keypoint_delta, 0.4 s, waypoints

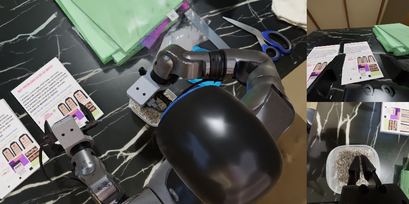R -24 875 220, -38 81 -45, -74 2 67, 5. L -210 808 178, -49 34 80, 86 1 51, 82. Camera 914, 0 97 25, 100 0 0

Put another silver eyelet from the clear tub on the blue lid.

R507474502494501507501500502 L500500500
